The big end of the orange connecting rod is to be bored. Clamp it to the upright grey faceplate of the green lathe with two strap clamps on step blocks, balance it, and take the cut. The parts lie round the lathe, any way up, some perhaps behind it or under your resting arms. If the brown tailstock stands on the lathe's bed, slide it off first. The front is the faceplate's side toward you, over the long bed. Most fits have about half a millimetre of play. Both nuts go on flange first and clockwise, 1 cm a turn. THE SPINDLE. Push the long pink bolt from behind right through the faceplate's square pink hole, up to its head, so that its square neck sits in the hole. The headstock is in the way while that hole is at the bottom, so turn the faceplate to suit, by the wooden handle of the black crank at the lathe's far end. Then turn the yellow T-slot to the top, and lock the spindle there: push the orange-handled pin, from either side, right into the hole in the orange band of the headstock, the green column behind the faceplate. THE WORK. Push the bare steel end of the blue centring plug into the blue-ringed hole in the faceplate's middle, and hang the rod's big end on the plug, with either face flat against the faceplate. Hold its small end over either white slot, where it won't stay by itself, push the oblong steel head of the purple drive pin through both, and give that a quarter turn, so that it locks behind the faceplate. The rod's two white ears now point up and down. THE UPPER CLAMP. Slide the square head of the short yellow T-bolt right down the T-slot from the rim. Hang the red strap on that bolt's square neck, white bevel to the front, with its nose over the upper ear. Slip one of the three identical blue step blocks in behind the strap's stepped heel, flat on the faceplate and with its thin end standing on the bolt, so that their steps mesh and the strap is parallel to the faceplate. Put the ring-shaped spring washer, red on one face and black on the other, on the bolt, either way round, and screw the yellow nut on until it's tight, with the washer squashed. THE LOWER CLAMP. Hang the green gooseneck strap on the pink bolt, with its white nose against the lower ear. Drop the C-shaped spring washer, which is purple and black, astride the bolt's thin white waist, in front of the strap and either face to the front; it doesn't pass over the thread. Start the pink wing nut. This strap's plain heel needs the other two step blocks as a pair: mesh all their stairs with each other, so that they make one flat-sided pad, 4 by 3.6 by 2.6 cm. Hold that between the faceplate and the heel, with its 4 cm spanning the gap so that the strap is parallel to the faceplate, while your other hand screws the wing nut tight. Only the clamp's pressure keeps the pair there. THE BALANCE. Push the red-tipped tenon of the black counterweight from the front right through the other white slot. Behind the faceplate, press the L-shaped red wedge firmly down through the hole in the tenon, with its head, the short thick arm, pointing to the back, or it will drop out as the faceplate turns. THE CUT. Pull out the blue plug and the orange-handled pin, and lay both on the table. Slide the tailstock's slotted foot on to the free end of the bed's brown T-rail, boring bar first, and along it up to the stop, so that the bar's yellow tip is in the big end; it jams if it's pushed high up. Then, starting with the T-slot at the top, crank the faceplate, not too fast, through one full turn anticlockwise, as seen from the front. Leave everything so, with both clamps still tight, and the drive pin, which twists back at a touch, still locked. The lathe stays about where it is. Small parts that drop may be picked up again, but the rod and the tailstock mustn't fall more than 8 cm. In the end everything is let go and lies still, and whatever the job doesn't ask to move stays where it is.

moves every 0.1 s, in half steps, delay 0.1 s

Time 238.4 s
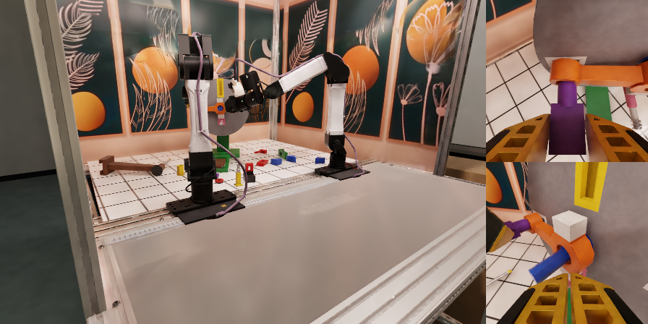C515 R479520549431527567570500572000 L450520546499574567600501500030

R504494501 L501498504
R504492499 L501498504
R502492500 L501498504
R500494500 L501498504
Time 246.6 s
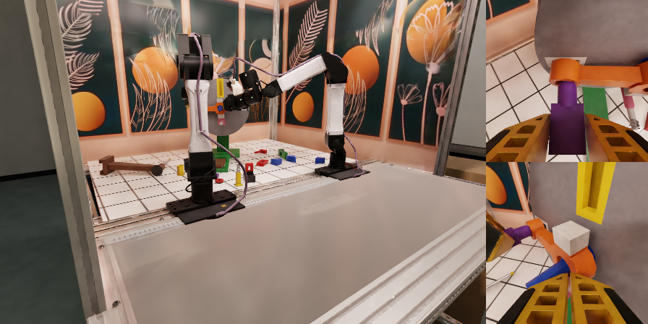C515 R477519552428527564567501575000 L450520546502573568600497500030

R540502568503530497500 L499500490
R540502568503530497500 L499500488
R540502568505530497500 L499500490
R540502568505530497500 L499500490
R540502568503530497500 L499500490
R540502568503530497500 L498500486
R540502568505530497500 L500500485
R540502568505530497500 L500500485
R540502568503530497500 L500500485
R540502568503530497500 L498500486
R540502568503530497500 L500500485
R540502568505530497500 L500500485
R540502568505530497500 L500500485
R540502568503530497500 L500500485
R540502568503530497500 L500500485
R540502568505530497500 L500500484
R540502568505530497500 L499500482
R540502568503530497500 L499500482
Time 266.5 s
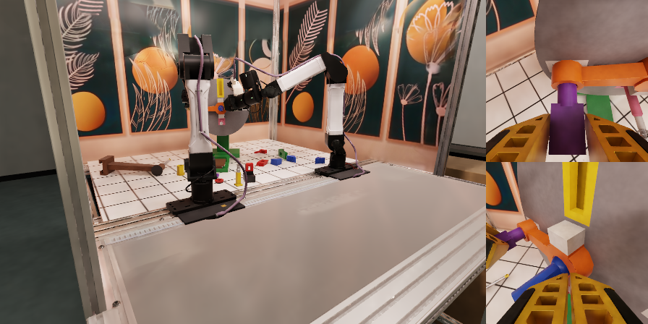C515 R478519554430527565568501573000 L449522547500565576600501500030

R533500547503524497500 L503498505507500496490
R533500547503524497500 L503502503505500495490
R533500547503524497500 L503502503505500495490
R533500547503524497500 L503502503
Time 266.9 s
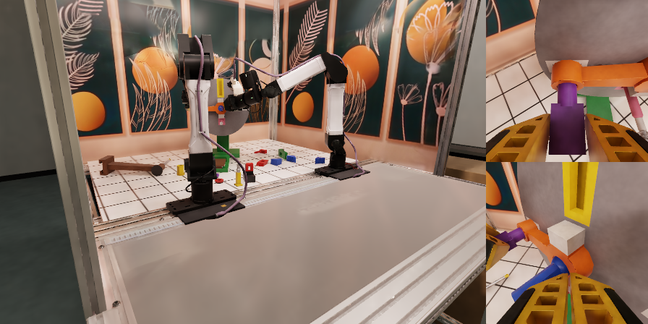C515 R478519554430527565568501573000 L449522547500564577600500500030

R533500547503524497500 L503502503
R533500547503524497500
R533500547503524497500 L503500503
R533500547503524497500
R533500547503524497500
R533500547503524497500
R528500538503520497500 L503510495497500495490
R522500529503518497500 L503520487491498496490
R519500526504514499500 L505516488488500495490
R516500521502512500500 L506512490486500495490
R512500515502510500500 L508510490482500494490
R509500512502508500500 L508510490478500495490
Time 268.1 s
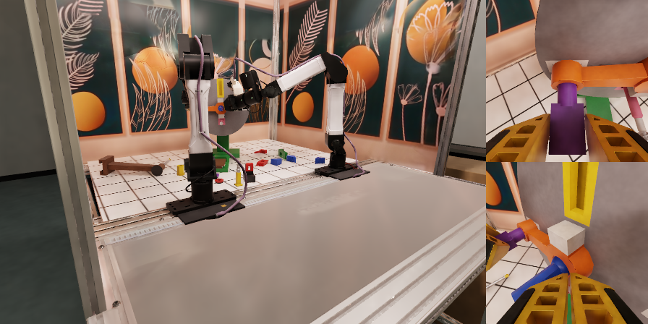C515 R478519554430527565568501573000 L449522547500564577600500501030

R509500512502508500500 L503510489476500496490
R509500512502508500500 L501508489476498496490
R509500512502508500500 L502506493478498495490
R509500512502508500500 L503502497479500497490
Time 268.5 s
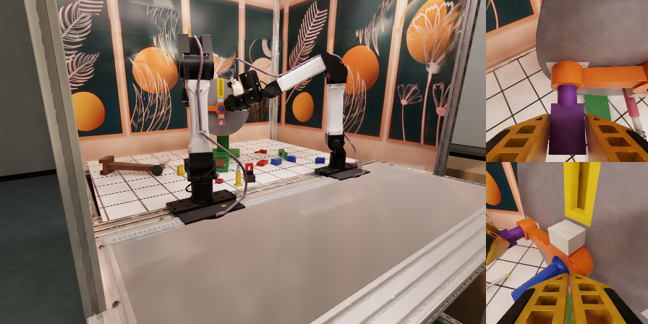C515 R478519554430527565568501573000 L449521548500568574600499501030

R509500512502508500500 L504500499483500496490
R509500512502508500500 L502498500485498498490
R509500512502508500500 L502498501487498499490
R509500512502508500500 L501496506489498499490
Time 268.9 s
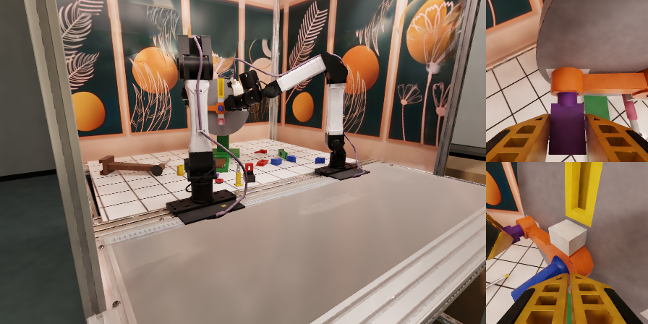C515 R478519554430527565568501573000 L449520550501571571600498500030

R509500512502508500500 L503498503490498501490
R509500512502508500500 L503500503492498500490
R509500512502508500500 L501500506494498500490
R509500512502508500500 L502500508494500500490
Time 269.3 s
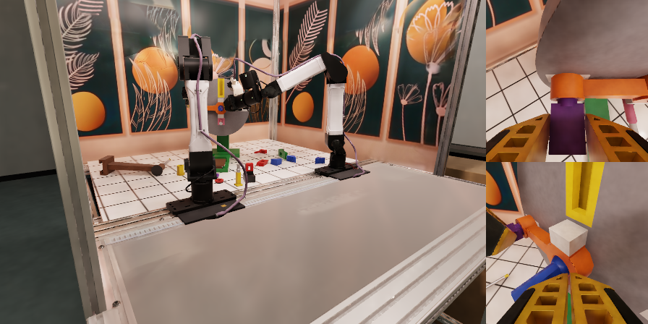C515 R478519554430527565568501573000 L449520551501572570600498500030

R509500512502508500500 L502500510493500498490
R509498512502508500500 L502500508493500498490
R509498512502508500500 L502500508
R509498512502508500500 L502500508
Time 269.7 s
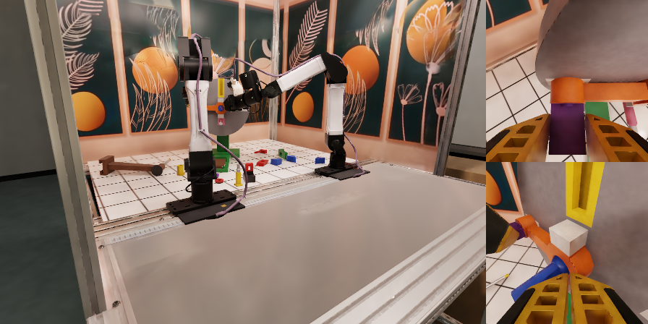C515 R478519554430527565568501573000 L449519552501572569600498500030

R509498512502508500500 L502500508
R509498510502506500500 L502500508
R509500510502506500500 L502500508
R509500510502506500500 L502502508
